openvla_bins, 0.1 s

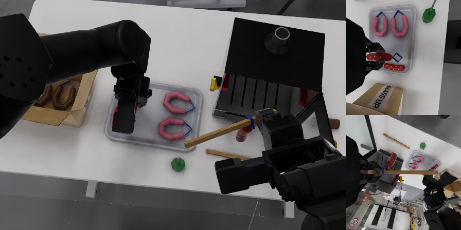R 177 6 649, -9 -40 91, -25 -88 -41, 10. L -106 -38 905, -8 27 96, -99 -13 -4, 25. Camera 894, 0 -37 -93

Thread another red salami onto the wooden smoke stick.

128 128 128 128 128 128 0 129 131 122 120 132 115 45
